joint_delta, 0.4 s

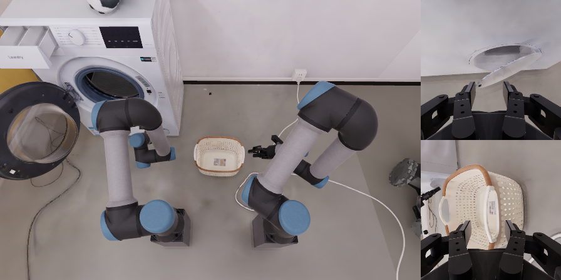R joints -219 -48 142 -159 -44 -39, 407 -180 201, 22 74 -63, -8 -64 -77, 47. L joints -171 -23 115 -214 -100 9, 572 428 100, 54 -10 -83, -8 -99 6, 39. Camera -153 42 1373, 48 2 -87, 1 -100 -1

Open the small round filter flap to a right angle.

R500500500500500500499 L521437505690406417499
